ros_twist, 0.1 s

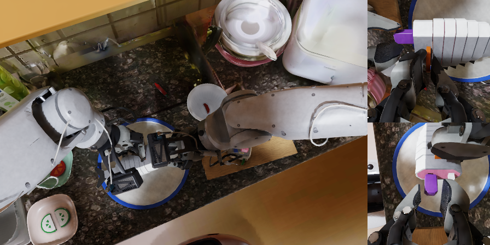R 391 -12 131, 10 70 -71, 99 -14 0, 28. L 425 40 140, -20 -41 -89, 10 90 -43, 5. Camera 238 -5 812, 31 -12 -94, -35 -94 0

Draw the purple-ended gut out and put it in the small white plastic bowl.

right_twist: {linear: {x: 0.000, y: 0.000, z: -0.004}, angular: {x: 0.00, y: 0.00, z: 0.00}}
right_gripper: {position: 0.028}
left_twist: {linear: {x: 0.000, y: 0.000, z: 0.000}, angular: {x: 0.00, y: 0.00, z: 0.00}}
left_gripper: {position: 0.000}
